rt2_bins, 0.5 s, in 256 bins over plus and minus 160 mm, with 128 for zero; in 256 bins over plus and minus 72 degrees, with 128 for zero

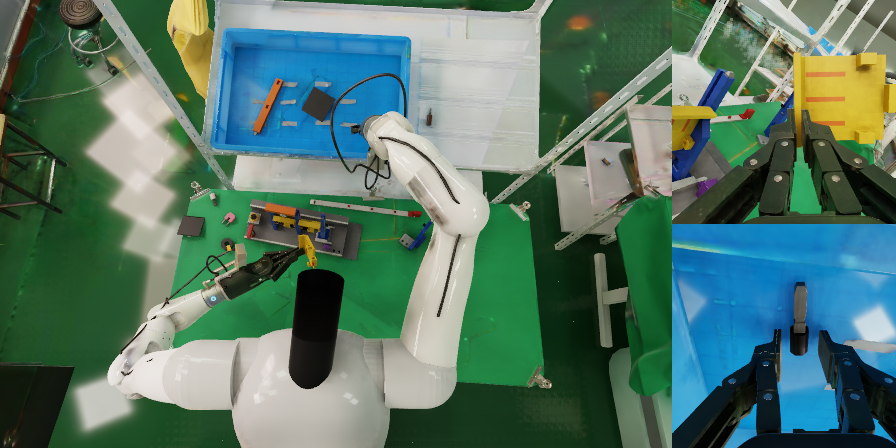R 673 -152 300, 55 0 -84, -8 100 -5, 29. L 315 53 217, 45 -89 6, -74 -33 58, 5. Camera 40 -42 1347, 30 -1 -95, -1 -100 1

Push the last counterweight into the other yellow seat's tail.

0 128 128 129 128 128 129 255 128 128 128 128 128 128 255
